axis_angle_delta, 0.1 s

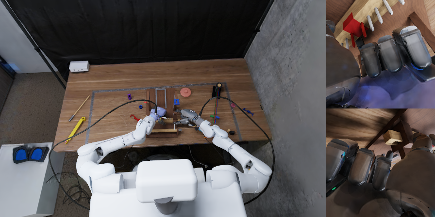R 495 -99 43, 1 57 -82, -100 2 0, 49, tips -66 -137 238, -62 -195 238, -27 -148 136, -6 -149 133, 15 -156 127. L 492 -22 36, -5 -10 -99, 100 -8 -4, 40, tips -57 147 230, -56 197 230, -23 156 128, -5 159 123, 14 165 116. Camera -113 17 1304, 48 -2 -87, -4 -100 0

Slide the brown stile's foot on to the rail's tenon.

right position: 0.0 -1.3 1.7; rotation: -0.40 -0.50 -0.77 0.1; gripper: 5.1; thumb: 0.0 0.0 0.0; index: 0.0 0.0 0.0; middle: 0.0 0.0 0.0
left position: 0.0 0.3 1.7; gripper: 4.3; thumb: 0.0 0.0 0.0; index: 0.0 0.0 0.0; ring: 0.0 0.0 0.0
